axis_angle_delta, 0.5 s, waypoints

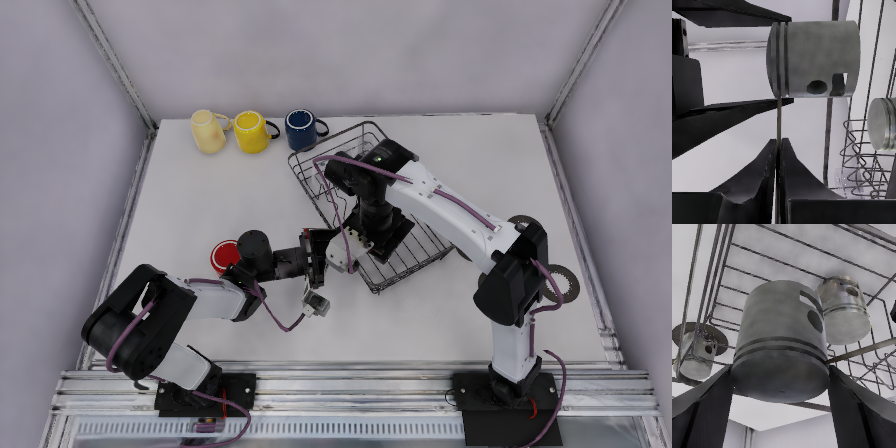R 273 -63 190, 0 -1 -100, 60 80 -1, 58. L 262 16 189, 18 -98 -2, 3 3 -100, 2. Camera -156 7 954, 51 3 -86, 0 -100 -3

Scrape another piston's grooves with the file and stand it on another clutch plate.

right position: 1.5 -0.8 0.1; rotation: 0.02 -0.06 1.00 6.9; gripper: 1.7
left position: 0.9 0.8 0.1; rotation: 0.00 0.03 1.00 1.6; gripper: 0.0
